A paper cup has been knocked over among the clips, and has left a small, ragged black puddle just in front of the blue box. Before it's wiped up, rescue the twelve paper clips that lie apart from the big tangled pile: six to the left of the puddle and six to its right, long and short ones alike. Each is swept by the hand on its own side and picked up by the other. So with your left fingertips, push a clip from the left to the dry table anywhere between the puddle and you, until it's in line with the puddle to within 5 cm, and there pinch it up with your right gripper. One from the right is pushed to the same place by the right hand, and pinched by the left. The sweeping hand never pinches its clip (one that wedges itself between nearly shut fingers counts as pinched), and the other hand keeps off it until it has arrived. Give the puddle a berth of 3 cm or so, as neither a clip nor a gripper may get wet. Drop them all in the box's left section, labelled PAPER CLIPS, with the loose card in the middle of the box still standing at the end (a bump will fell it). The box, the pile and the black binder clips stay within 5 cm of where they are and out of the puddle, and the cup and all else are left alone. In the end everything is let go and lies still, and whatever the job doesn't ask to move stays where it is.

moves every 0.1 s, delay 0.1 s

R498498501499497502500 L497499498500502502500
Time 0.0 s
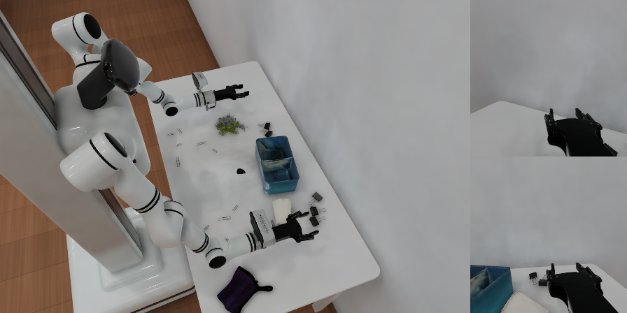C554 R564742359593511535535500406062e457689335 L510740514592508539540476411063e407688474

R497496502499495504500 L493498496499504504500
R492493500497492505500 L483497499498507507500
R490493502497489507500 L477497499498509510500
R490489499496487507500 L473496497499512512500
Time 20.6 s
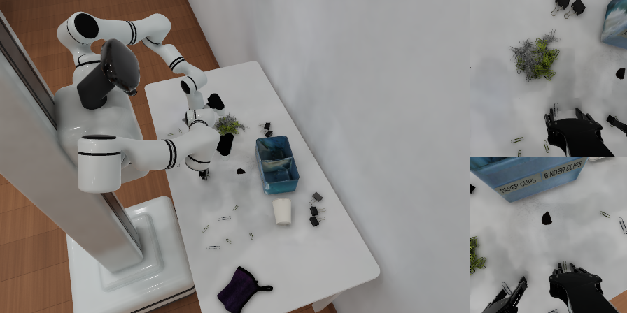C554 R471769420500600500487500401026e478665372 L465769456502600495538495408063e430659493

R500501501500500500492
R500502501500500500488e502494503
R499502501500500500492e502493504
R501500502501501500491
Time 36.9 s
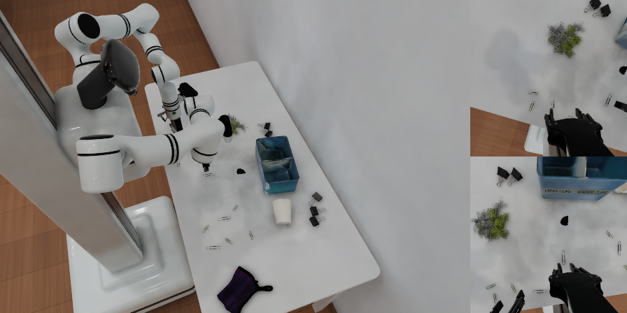C554 R472757422500600501525501403028e482658373 L444757455503600496563495423063e418656503

hold
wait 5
R502507499500501500494 L500504500
R504514498500502500494 L499509500
R505522498500502500500 L499514499
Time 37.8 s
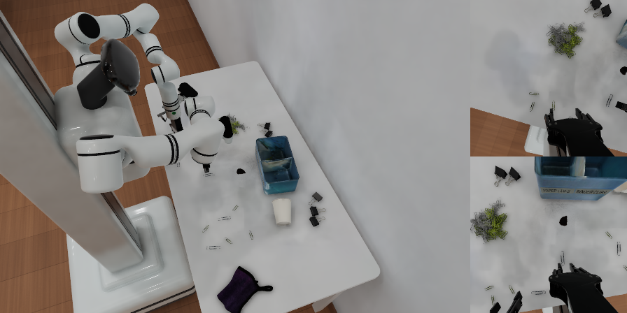C554 R473760421501600500524500403023e481659373 L443759455503600496563495423063e418657503

R504526499500502500500 L500518497
R501523500 L500519497
R499519501 L499518497
R499511501 L499514497e492516494
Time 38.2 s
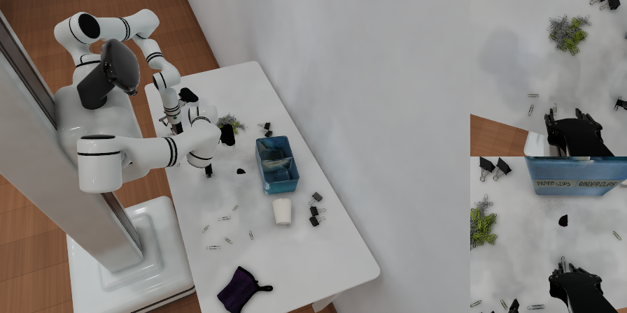C554 R474768421501600500522500402022e479662373 L443765455503600496563495423063e417661501

R499506501 L500511497e491515494
R500503501500500500493e501495504 L499508498
R500503501500500500493e501494504 L499505499
R501502500500500500490 L501503498
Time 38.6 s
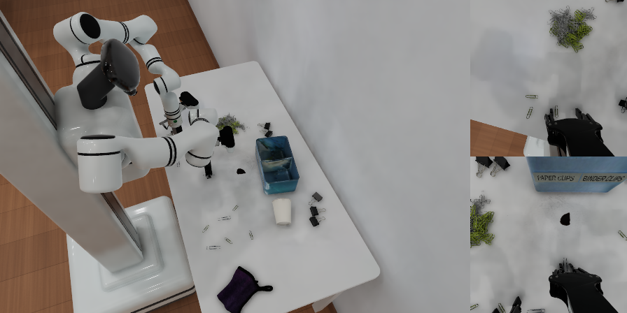C554 R474770421500600500522500402018e478663374 L443769455503600496563495423063e415665500

R501502498500500500494 L501502498
R500502498500500500487 L500502498
R500501499500500500490 Le497505498
R501500500500500500493
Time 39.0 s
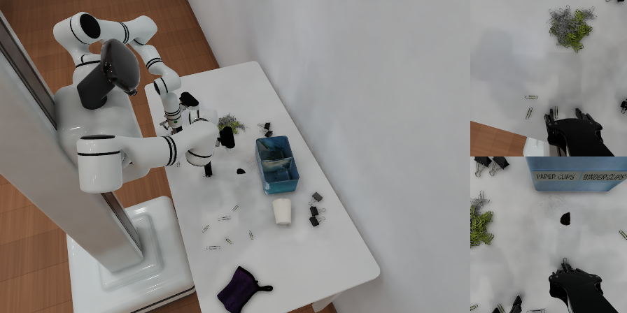C554 R474771421500600500522500402008e478663375 L443769455503600496563495422063e414665500

R501500500500500500493
R500500500500500500493
R500496500
R500492500
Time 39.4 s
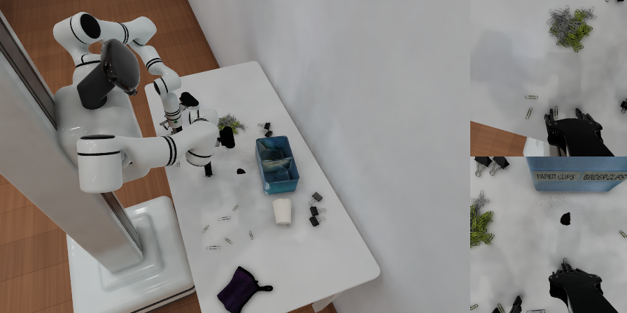C554 R474771421500600500522500402008e479662374 L443769455503600496563495422063e414666499

R500486501
R500484502
R501485502
R501488502
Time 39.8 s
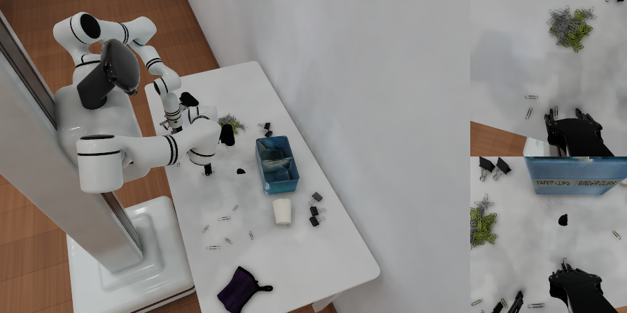C554 R474766420500600500522500402008e480660374 L443769455503600496563495422063e414666499

R500491502
R500492502e503490503
R499491502e504490503
R501490503
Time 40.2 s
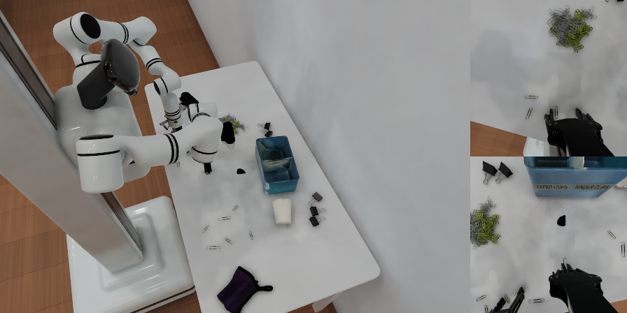C554 R474763420500600500521500402008e482657374 L443769455503600496563495422063e414666499

R500491503 Le496506498
R500494502 Le496506498
R499497502
R499499502
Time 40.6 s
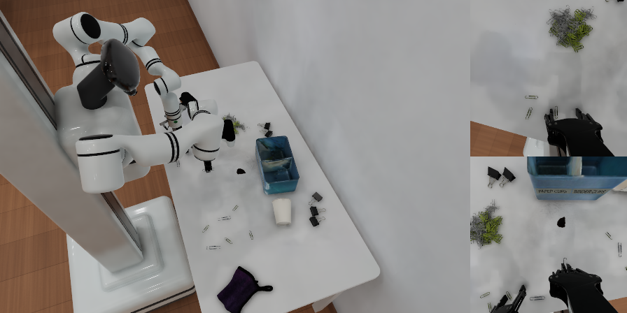C554 R474761420500600500522500402008e483655374 L443769455503600496563495422063e413667499

R499499502
R499499502
R499499502
R499499502
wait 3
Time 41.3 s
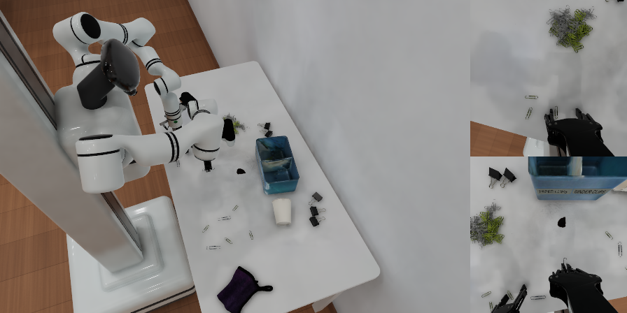C554 R474760421500600500522500402008e483655373 L443769455503600496563495422063e413667499

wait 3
R505497504503499500493 L500500499
R510493508506498499493 L500498499
R518489512509498498493 L502499496
R522487515511498498493 L504499494500501500500
R525486516511498497493 L507499490
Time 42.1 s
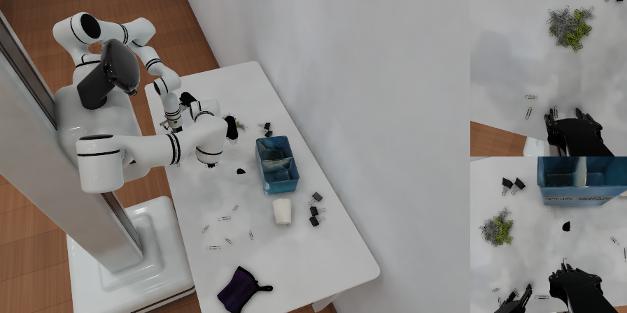C554 R478757425501600510525509404008e486654370 L443769455503600496563495422063e413667499

R524486515510497497493 L509499487
R524486516508497496493 L511500483
R524486516507498496493 L513500480
R524486516506497495493 L516499477
